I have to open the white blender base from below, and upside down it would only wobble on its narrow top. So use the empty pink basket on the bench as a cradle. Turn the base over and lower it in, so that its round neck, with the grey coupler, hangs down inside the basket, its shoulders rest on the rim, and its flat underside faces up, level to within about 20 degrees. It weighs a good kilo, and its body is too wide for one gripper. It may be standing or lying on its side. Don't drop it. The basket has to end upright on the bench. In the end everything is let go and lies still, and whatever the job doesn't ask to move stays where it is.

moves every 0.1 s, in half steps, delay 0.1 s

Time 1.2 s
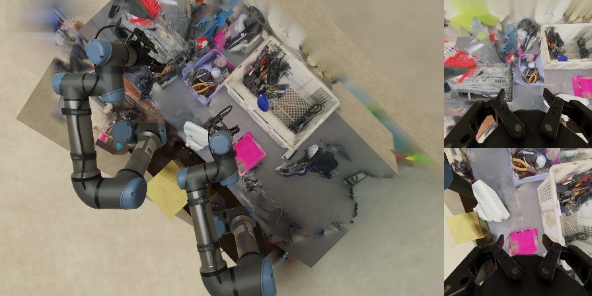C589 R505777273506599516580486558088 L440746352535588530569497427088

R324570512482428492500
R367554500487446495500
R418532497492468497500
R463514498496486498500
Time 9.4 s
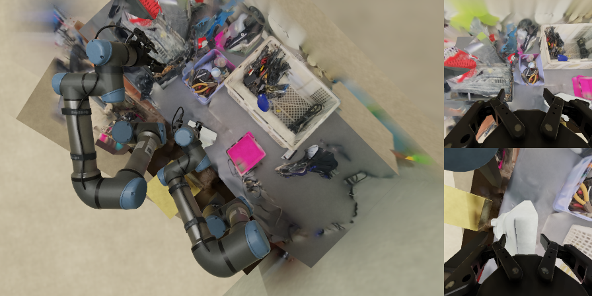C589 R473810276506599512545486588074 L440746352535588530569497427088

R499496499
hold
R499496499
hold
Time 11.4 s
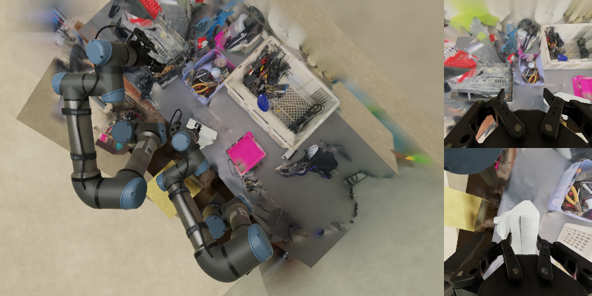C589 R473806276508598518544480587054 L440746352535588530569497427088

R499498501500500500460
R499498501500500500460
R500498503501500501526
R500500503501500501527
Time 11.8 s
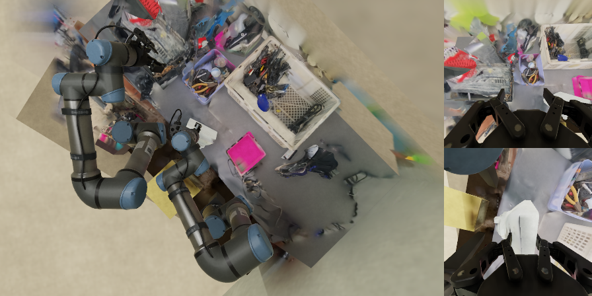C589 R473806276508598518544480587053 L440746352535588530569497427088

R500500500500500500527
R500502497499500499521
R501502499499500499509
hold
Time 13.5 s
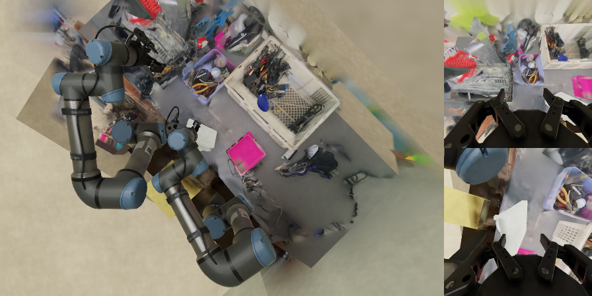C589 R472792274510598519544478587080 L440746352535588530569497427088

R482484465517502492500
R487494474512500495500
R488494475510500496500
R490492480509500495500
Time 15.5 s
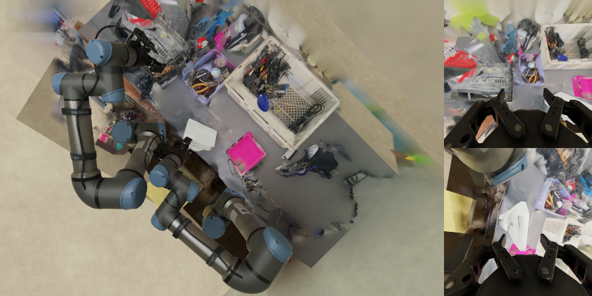C589 R465786260521589541540454579080 L440746352535588530569497427088

R499500493
R499498493504500499500
R497498494
R499498496
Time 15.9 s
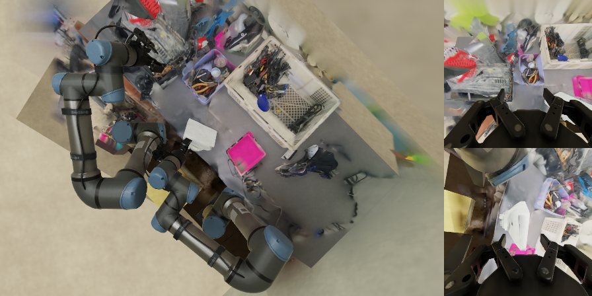C589 R465786259522588543540452578080 L440746352535588530569497427088

R497500494501500499500
R497498494
R497498494504500499500
R499498496
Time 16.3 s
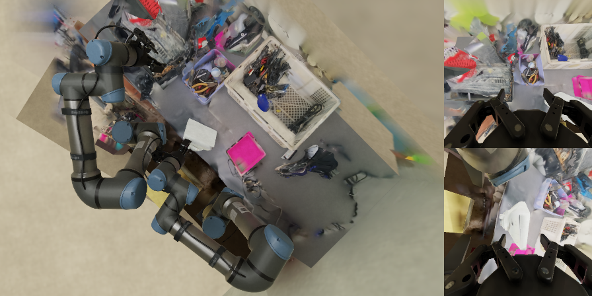C589 R464786258523587544540450577080 L440746352535588530569497427088

hold
hold
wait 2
R500514506
R503544521497502503500
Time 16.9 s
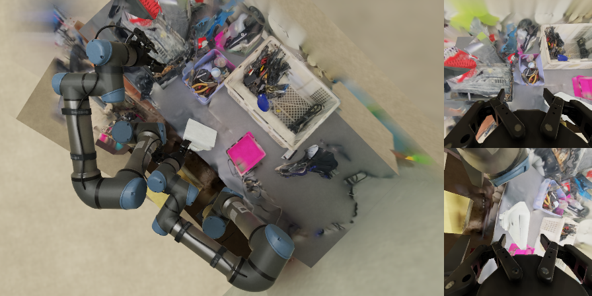C589 R464786258523586545540449577080 L440746352535588530569497427088

R511584539496504504500
R525612548494506505500
R536620545494506505500
R540606537495504507500
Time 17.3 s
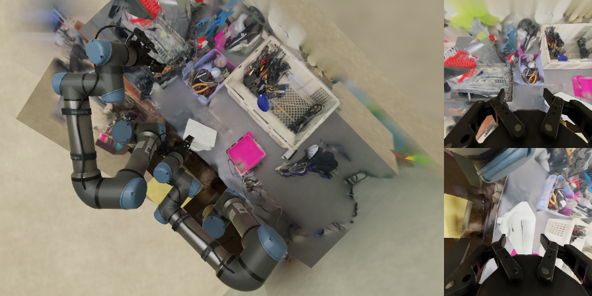C589 R467801265522588542543453577080 L440746352535588530569497427088

R532572523
R515532511
R506508503
hold
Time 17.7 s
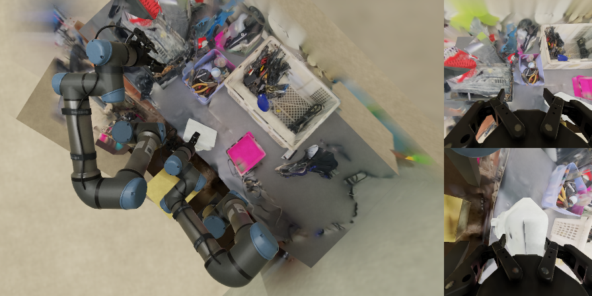C589 R472813269520589541545455577080 L440746352535588530569497427088

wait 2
R499500499
R497500497
R496502496501500499500
R497502494
R497502494
R499500496501500499500
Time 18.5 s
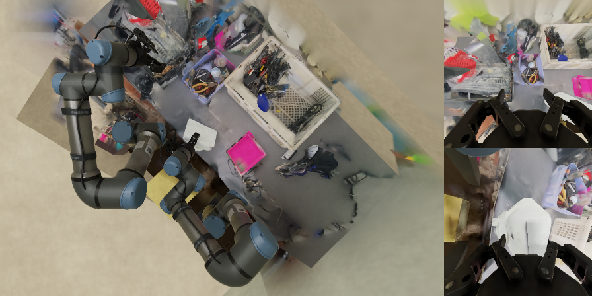C589 R471813268520589541545454577080 L440746352535588530569497427088

R496500496
R499500496
R497500494501500499500
R499500496
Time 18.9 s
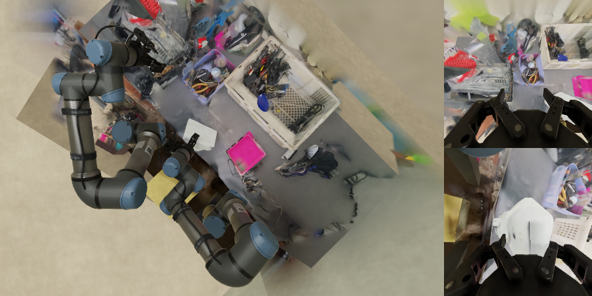C589 R471813267521588542544453576080 L440746352535588530569497427088

R496500496503500497500
R499500496
R497500494504500499500
R499502496504500499500
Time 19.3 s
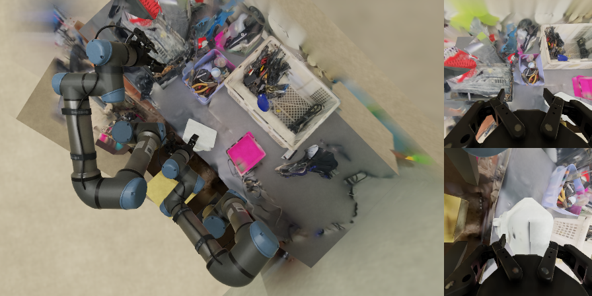C589 R470813266522587543544452576080 L440746352535588530569497427088

R496502496
R497500497503500497500
R497500494503500497500
R499500496504500496500
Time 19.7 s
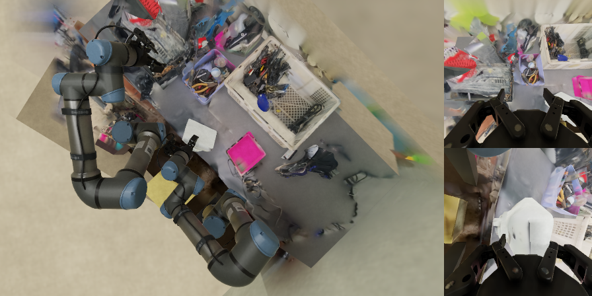C589 R470813266523586545543449575080 L440746352535588530569497427088

R497500494
hold
R499500496503500500500
R499500496504500499500
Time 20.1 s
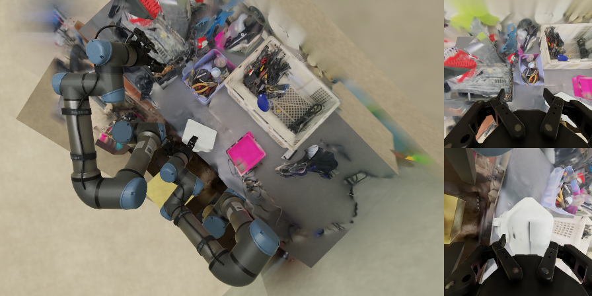C589 R469814265524585547543448574080 L440746352535588530569497427088

R496500496506500497500
R497500497
R499502496503500497500
R499502496503500497500
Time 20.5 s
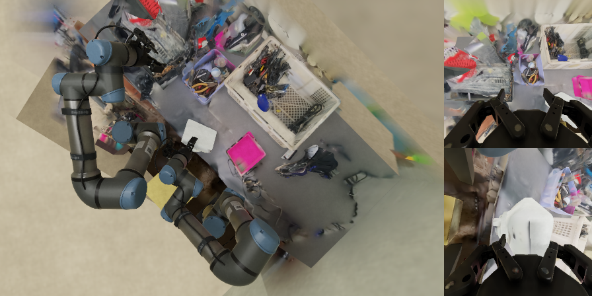C589 R469814264525584549542445572080 L440746352535588530569497427088

R497502494504500499500
R497500494504500499500
R497500494504500499500
R497500497504500496500
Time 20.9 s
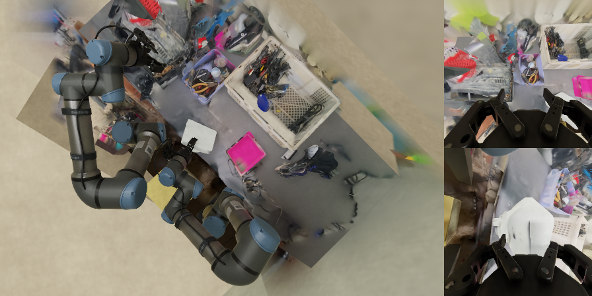C589 R469814263526582551541443571080 L440746352535588530569497427088

R497500497
R499500496503500497500
R497502494504500499500
R497502494
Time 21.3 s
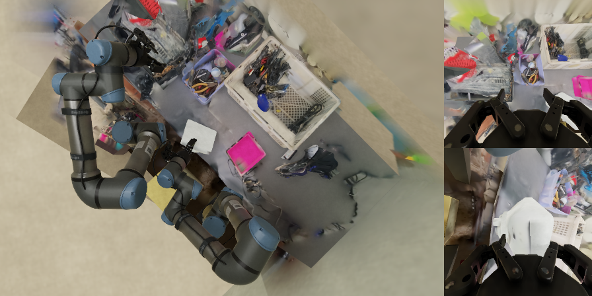C589 R468814263528581552540441570080 L440746352535588530569497427088

R496502496504500499500
R499500496503500497500
R499500496504500496500
R499500496
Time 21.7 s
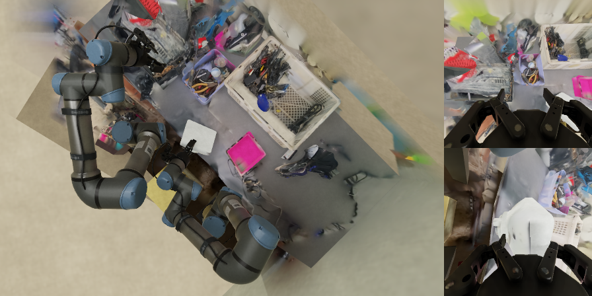C589 R468814262529579554540439568080 L440746352535588530569497427088

hold
R497502497503500500500
R499502496504500499500
R497502494
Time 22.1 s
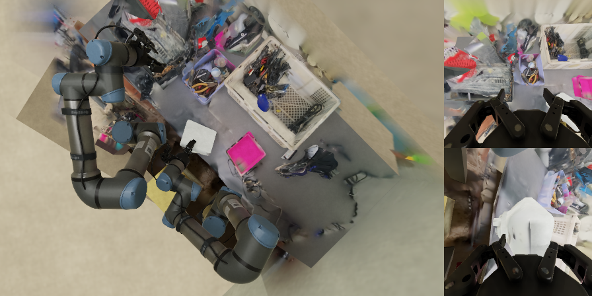C589 R467814261529578556539437567081 L440746352535588530569497427088

R500500500
R500500500
hold
hold
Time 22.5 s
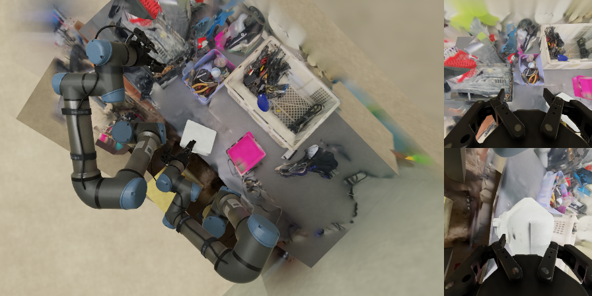C589 R467814261530577557539436566081 L440746352535588530569497427088

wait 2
R496502493506500497500
R493504487512500495500
R493504487510500493500
R493504487510500493500
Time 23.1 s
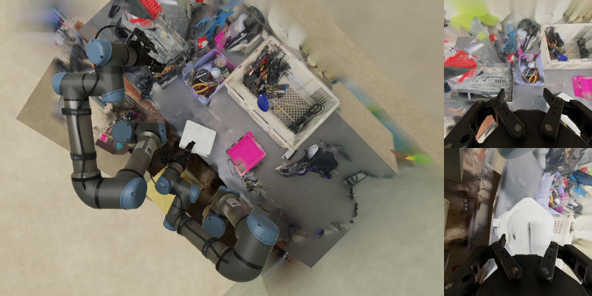C589 R466815260531574560537432564081 L440746352535588530569497427088

R493504487510500493500
R492504488510500493500
R496504490509500495500
R496502490509500495500
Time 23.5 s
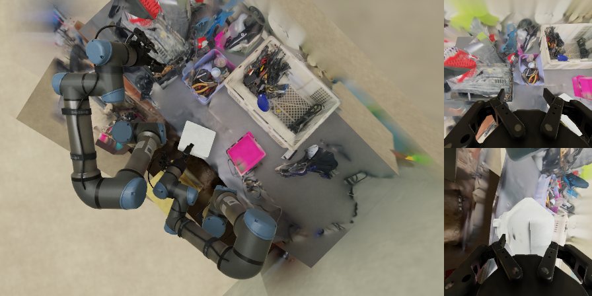C589 R465815258534569564535427559081 L440746352535588530569497427088

R495504488509500495500
R496502490506500495500
R496502493506500495500
R499502493506500495500
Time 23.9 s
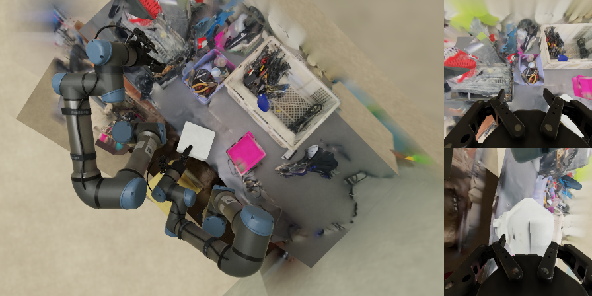C589 R464815256536564568533423555081 L440746352535588530569497427088

R497502494507500496500
R497502494506500497500
R497502494506500497500
R499502496
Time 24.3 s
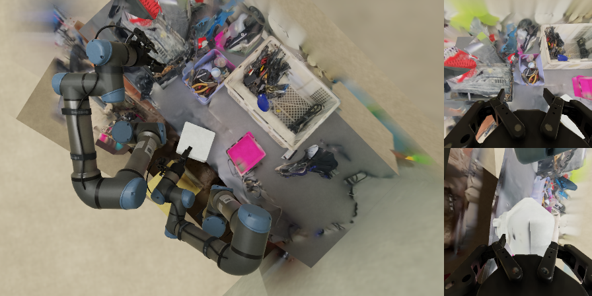C589 R463816255537561570531421552080 L440746352535588530569497427088

R497502497
R499502499503500497500
R499502496
R499502496504500496500
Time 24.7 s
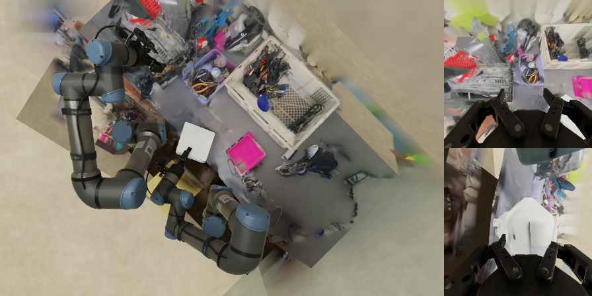C589 R463816254538559571530419551081 L440746352535588530569497427088

R499502496
R499502496506500497500
R499502496
R499502496506500497500
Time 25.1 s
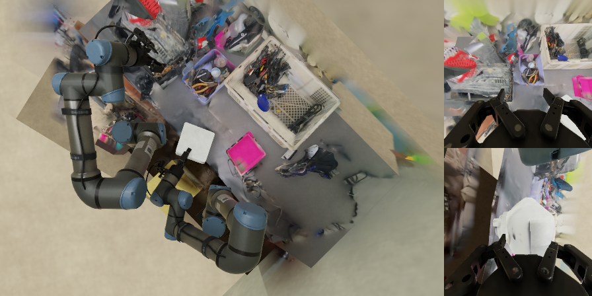C589 R463816253539557573529418549081 L440746352535588530569497427088

R499502496
R497502497504500496500
hold
hold
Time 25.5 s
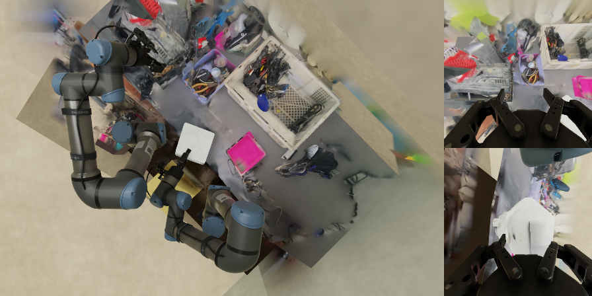C589 R462816253540554574528416547081 L440746352535588530569497427088

hold
hold
R503496500
R503494500
R501490501500500500492
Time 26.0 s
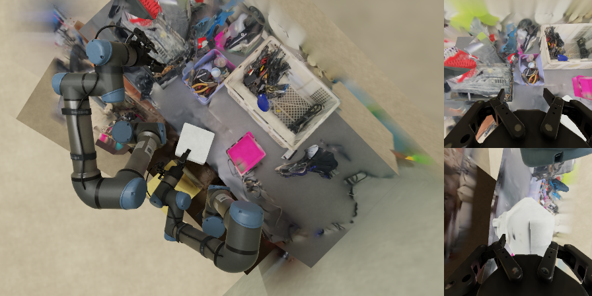C589 R462816253540554574527416546080 L440746352535588530569497427088

R500490503500500500492
R500492503500500500460
R501496501500500500460
R499498501500500500460
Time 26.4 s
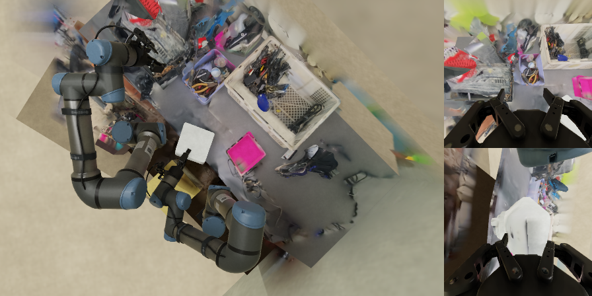C589 R462815253540554574527416546071 L440746352535588530569497427088

R501496501500500500460
R500498503500500500460
R500498503500500500460
R499498501
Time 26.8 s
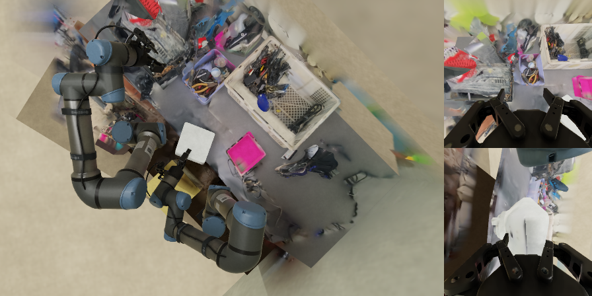C589 R463815253540554574527416547069 L440746352535588530569497427088

hold
hold
hold
hold
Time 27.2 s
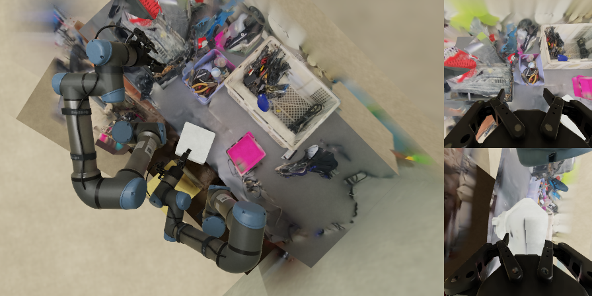C589 R463815253540554574527416547067 L440746352535588530569497427088

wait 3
R500496500503500500490
R500494500
R500490503510500496490
R501490504516500491490
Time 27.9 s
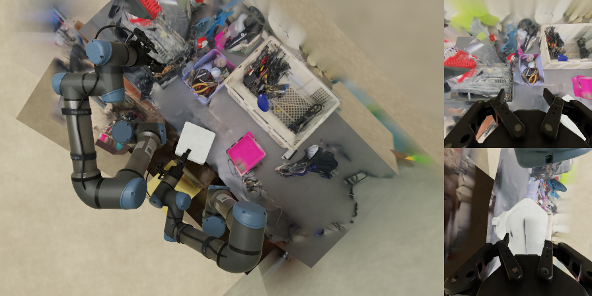C589 R463814253540553575527415545067 L440746352535588530569497427088

R504488510523500487490
R507488513525502485490
R507490513520502490490
R505494509514504492490
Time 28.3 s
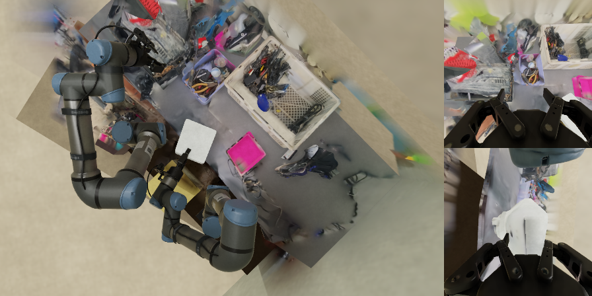C589 R463811255544539581520408533067 L440746352535588530569497427088

R507496507509502495490
R507496507509504495490
R507496507507502496490
R505496506507504496490
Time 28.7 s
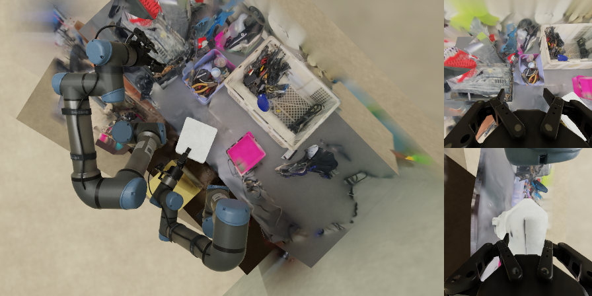C589 R464810256547532583518405526067 L440746352535588530569497427088

R503498503
R505492509509506495490
R511486515513508491490
R509486513512506492490
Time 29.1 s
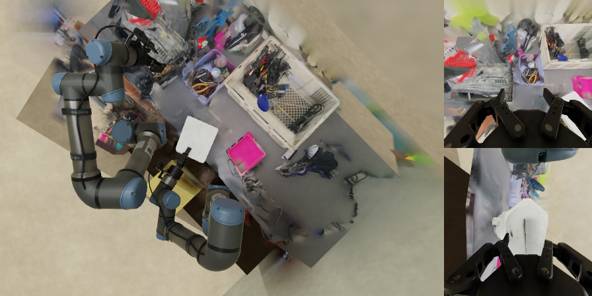C589 R465809258550526583516404521067 L440746352535588530569497427088

R505496506504502496490
hold
hold
hold
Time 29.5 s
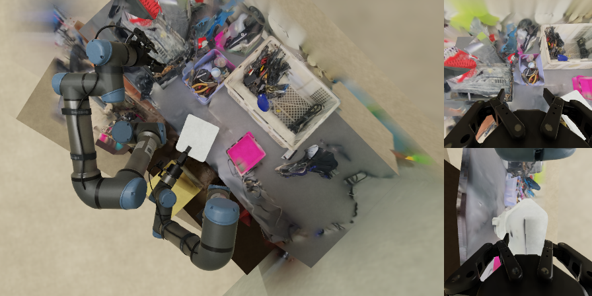C589 R465808259552522583514403518067 L440746352535588530569497427088

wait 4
R517496501500506500490
R558486504500522497490
R615468503500542497490
R660452494500560494490
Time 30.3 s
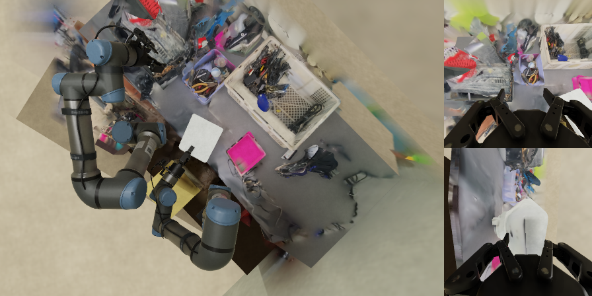C589 R472807259559521578513402517067 L440746352535588530569497427088

R686438475502570493490
R690428458503572492490
R672426445505568493490
R635434446505556493490
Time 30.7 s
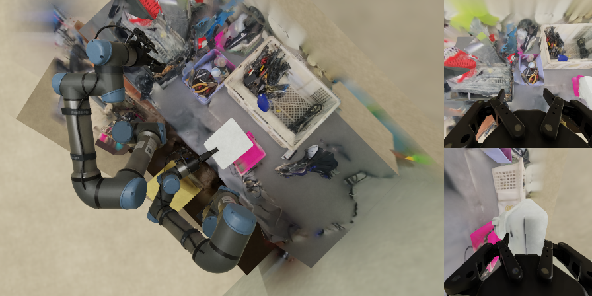C589 R506795254587517546514401509067 L440746352535588530569497427088

R585454460503536494490
R536478480500516497490
R507494496
hold
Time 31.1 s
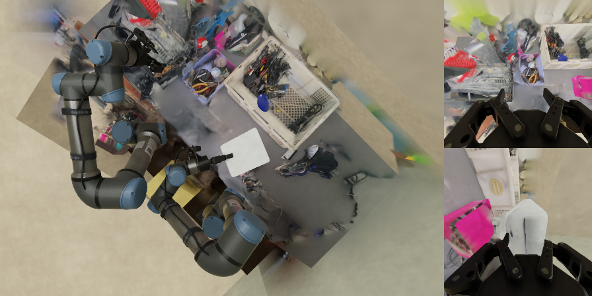C589 R520788248595514527513401505067 L440746352535588530569497427088

hold
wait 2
R497516500
R493558501
R492606500
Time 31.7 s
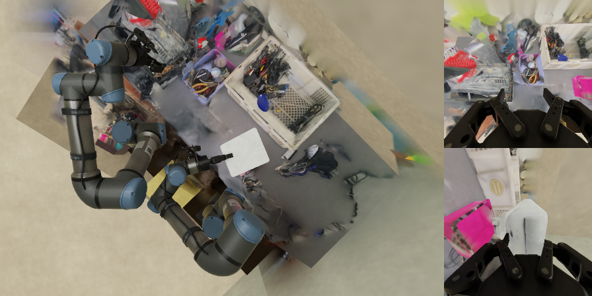C589 R520790248595514527513401505067 L440746352535588530569497427088

R497632497
R506622492
R507584490
R505540493
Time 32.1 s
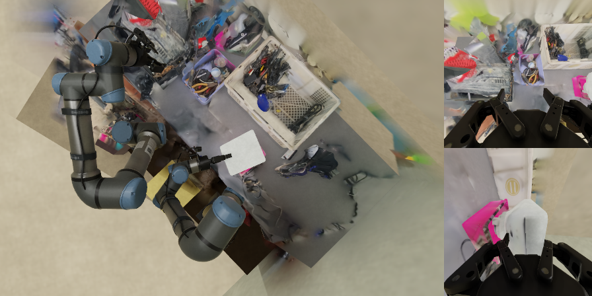C589 R520811248595514527513401505067 L440746352535588530569497427088

R503510497
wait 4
R500502500
R500504500
R500504500
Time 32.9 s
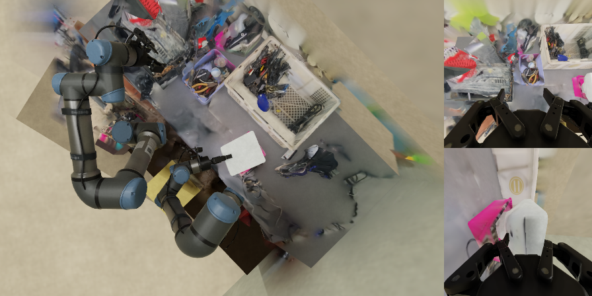C589 R520814247595514527513401505067 L440746352535588530569497427088

R500504500
R500506500
R500506500
R500506500
